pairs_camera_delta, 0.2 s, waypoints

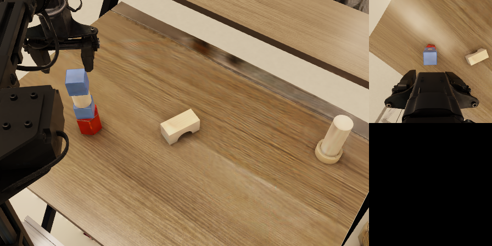R -164 -86 572, -1 57 82, 100 -5 4, 50. Camera 599, 0 -58 -81

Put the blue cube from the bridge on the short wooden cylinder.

done
